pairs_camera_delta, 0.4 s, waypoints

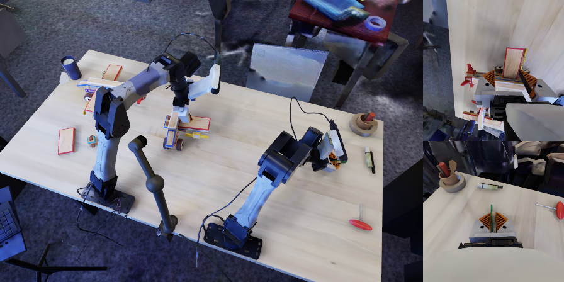R 498 88 1143, 86 23 45, 5 85 -53, 15. L -86 -132 1129, 19 42 89, -11 91 -41, 82. Camera 1037, 0 -53 -85

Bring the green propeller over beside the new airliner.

R: position x=-27 y=-15 z=-35 rotation rx=-2.0 ry=-3.9 rz=+0.7 grip=-15 | L: position x=+10 y=-6 z=-6 rotation rx=-1.1 ry=+10.5 rz=+6.8 grip=-24
